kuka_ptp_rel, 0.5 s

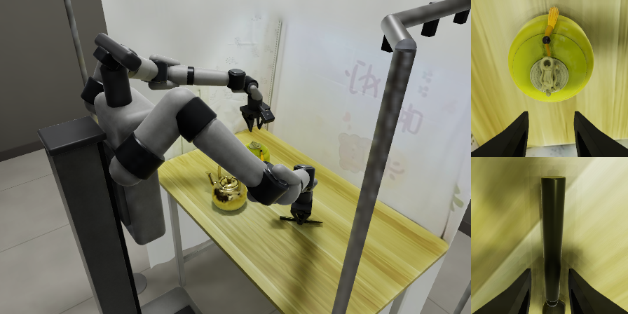R joints -39 36 -56 -76 -42 -10 -64, 474 -185 18, 2 -2 -100, 75 66 0, 29. L joints -53 33 -50 -80 -25 23 -82, 553 178 183, 2 0 -100, -99 13 -2, 37. Camera -281 -845 945, 48 67 -56, 81 -59 0

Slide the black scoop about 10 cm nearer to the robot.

R: PTP_REL {A1 -0.05, A2 -0.37, A3 0.28, A4 0.67, A5 0.22, A6 -0.33, A7 -0.51}
R: GRIP(0.0)
L: GRIP(38.1)
